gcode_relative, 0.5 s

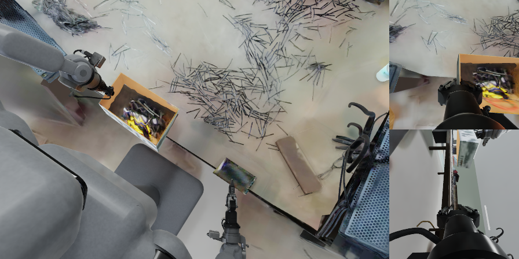R 282 -307 24, 87 50 -1, 1 0 100, 15. L 314 329 113, 13 -3 -99, 7 -100 4, 7. Camera 171 -185 1155, 19 12 -97, 54 -84 0

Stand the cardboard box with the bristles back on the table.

T1 G91 G1 X0.2 Y-0.4 Z-12.2 A0.0 B0.0 C0.0 S0.5
T2 G91 G1 X55.7 Y45.7 Z-5.0 A0.0 B0.0 C0.0 S0.0
